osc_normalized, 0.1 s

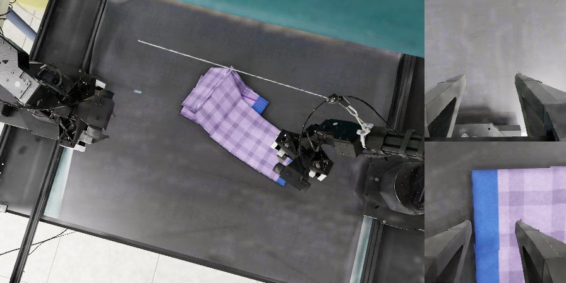R -15 -172 33, -32 14 -94, 34 94 2, 36. L -50 276 183, 0 -42 -91, -100 2 -1, 43. Camera -161 1 1061, 15 4 -99, 25 -97 0

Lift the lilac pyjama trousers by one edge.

[-0.001, -0.004, -0.019, 0.001, 0.006, 0.007, -0.16, 0.000, 0.000, 0.000, 0.000, 0.000, 0.000, -0.39]
